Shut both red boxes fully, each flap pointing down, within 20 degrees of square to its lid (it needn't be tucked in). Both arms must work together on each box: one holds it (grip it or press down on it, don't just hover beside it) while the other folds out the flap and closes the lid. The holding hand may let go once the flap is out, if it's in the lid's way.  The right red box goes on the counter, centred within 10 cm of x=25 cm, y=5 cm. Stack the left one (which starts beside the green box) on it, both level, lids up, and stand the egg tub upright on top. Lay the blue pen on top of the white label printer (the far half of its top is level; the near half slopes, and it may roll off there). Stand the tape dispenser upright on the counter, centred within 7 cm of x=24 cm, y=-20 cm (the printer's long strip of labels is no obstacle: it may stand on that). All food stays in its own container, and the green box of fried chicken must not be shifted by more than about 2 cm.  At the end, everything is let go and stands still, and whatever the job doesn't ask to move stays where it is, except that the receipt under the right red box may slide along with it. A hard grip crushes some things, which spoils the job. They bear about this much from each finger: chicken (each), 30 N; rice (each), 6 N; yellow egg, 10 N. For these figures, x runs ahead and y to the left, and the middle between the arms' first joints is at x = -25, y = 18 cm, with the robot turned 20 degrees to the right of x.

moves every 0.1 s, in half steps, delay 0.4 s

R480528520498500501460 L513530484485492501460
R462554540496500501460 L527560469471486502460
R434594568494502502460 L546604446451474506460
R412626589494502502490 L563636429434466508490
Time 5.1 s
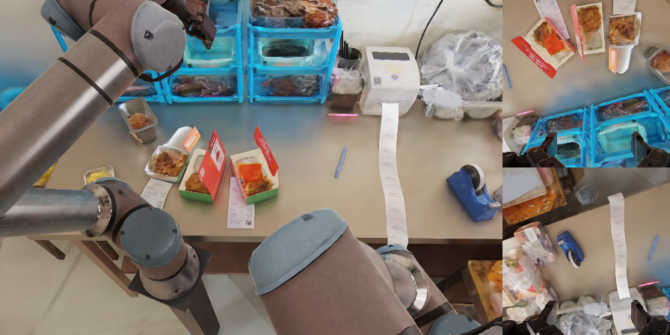C553 R639603358516587547406500533087 L468603419518586547406502533087

R396646605493502503460 L573660417423460510460
R387660613493502503462 L581674408416456510460
R380666618493502503476 L581682403414454511470
R378668619493502503477 L583684402412454512470
R376670619493504503485 L577692409419456511475
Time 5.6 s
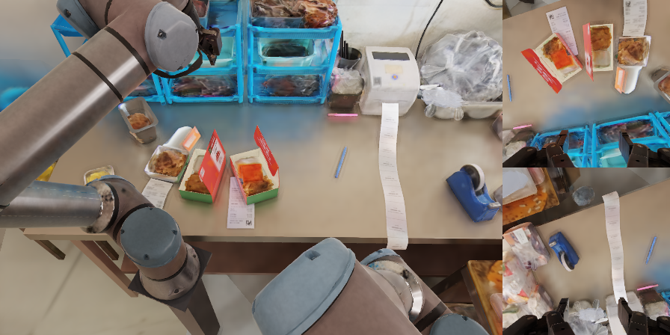C553 R632613365516588545406500534054 L473613413514594533403506524055

R374670620491504504500 L569698416425460511487
R374670620491504504500 L556706432440468510500
R374672620491502504500 L543712445453474507500
R374672620491502504500 L528698462469482503500
R375672617491502504500 L516684475482490503500
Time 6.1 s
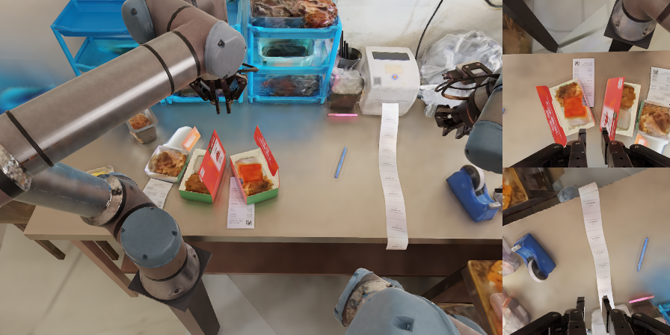C553 R615637383515590541406500535023 L486641400506599491400506499019

R377670617493502503500 L507648485490494502500
R378666619493502503500 L501616491494496500500
R389654608493502503500 L500576496
R398640598493502503500 L499546498
R419614580494502502500 L499526498
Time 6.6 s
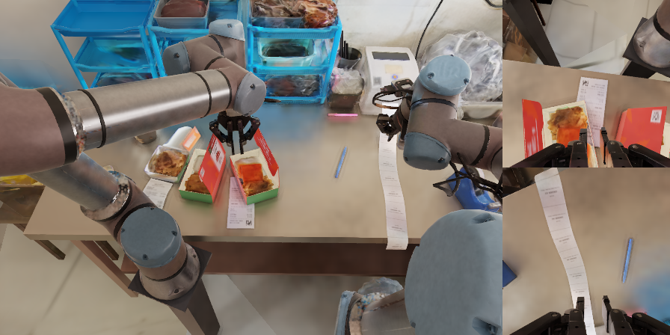C553 R597663401514592536407500536024 L492671392505595470401500486017

R434590563 L499514498
R456560542 L499506498
R474536527
R486520514
R492510507
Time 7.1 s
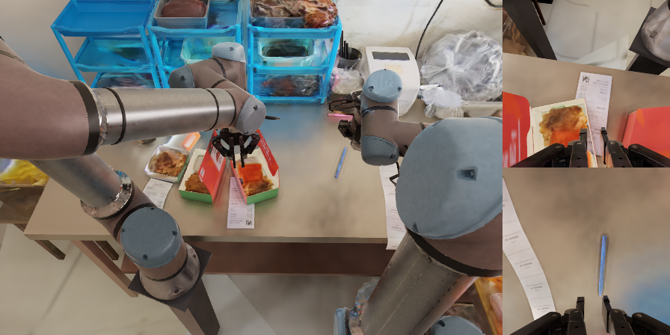C553 R581685417513594532407500537024 L492682392505595468401500484017

R495504504
R497502503
hold
hold
hold
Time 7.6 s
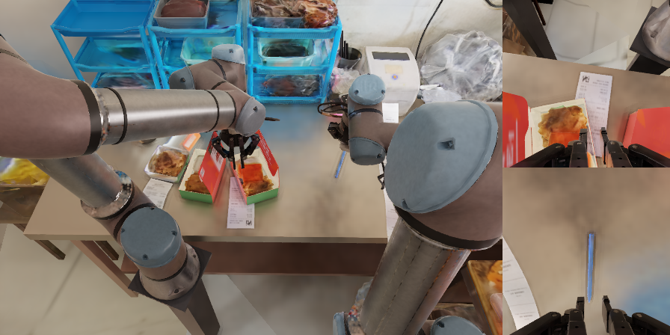C553 R577691421513594532407500537024 L492683392505594468401500484017

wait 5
R502532499 L500530500
R503566497499502498500 L499558498500502500500
R503590497 L499580498
R504602494 L499592496
R502592495 L499584496
R500580496 L499576496
R500566496 L497566497
R499558496 L497560497
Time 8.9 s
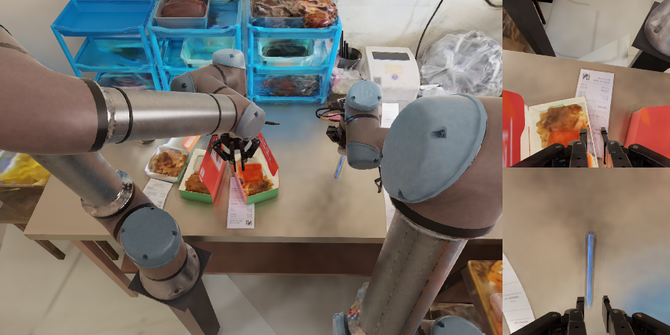C553 R577697421513594532407500538024 L493688392505594468401500485017

R499542496 L497554497
R499528498 L497550497
R499516498 L497538497
R499510498 L497526497
R499506498 L497516497
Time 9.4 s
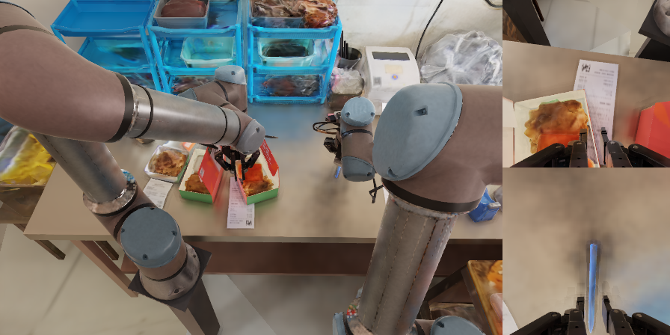C553 R577708421514594532408500538024 L493698392505594468401500485017

R499504498 L497510499
R499504498 L497506499
L497504499
hold
hold
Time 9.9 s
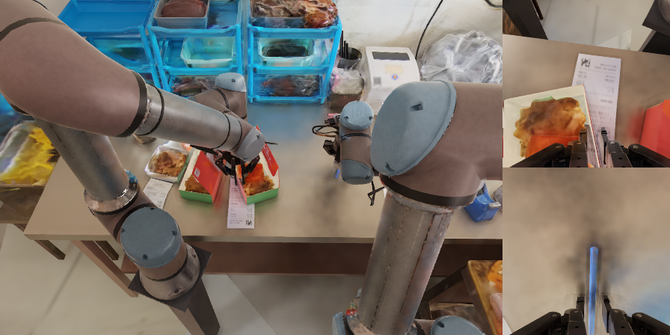C553 R577710421514594532408500538024 L493703391505594468401500485017

hold
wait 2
R499498498500500500476 L501498497501502502482
R499498498500500500476 L501498497502502499482
R499498498500500500476 L501498497502502499482
hold
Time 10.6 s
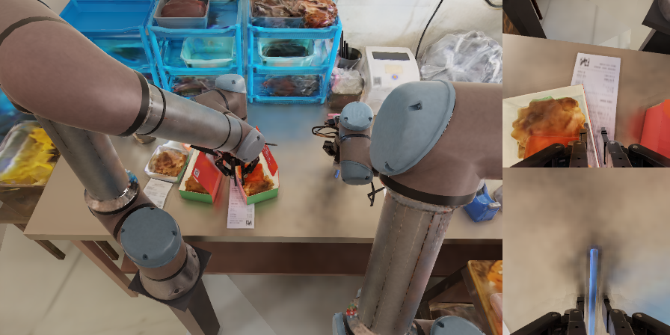C553 R577711421514594532408501538024 L492704391505594467401500485017

R500498500500500500487 L502500499500500500490
R500498500500500500493
R500462500500500500493 L503486501
R500426500500500500493 L503474501
R508376510 L507458506
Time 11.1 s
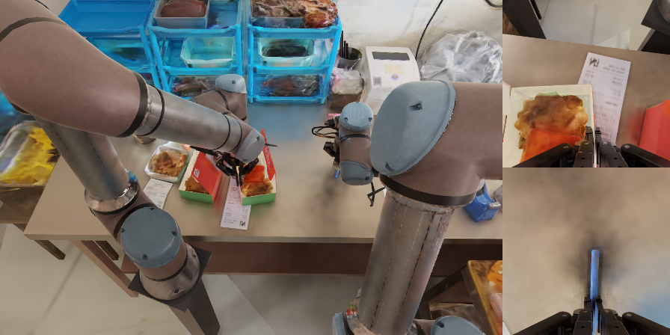C553 R577711420514594531408501538007 L492704391505595468401500486004

R514334520501498502493 L512448510
R535318547501492502493 L544454531
R554314569501486502493 L572462550
R578332599500478500493 L603476570502498499496
R597350622500474500493 L625486583
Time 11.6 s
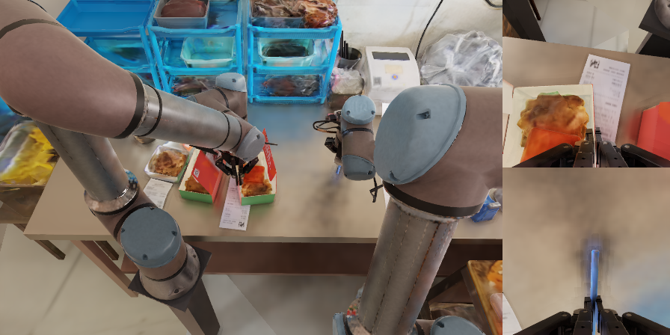C553 R577703420514594531408501538007 L492702391504594467401499486004

R612366639500470500493 L639492591
R620378649500468500493 L647496596
R625392656500468500493 L650498597501496497496
R626398660500468500493 L653500599
R624410669500470500493 L647500596
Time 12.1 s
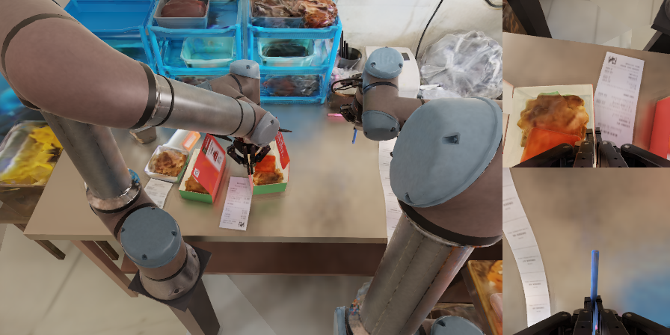C553 R585678432511594532405500531007 L502697398504595468401499485004

R620420677500472500493 L644500593
R613440686500478500493 L621506578
R608456695500482500493 L599514563
R596476699500488500493 L570524544
R589492702500492500493 L545532528
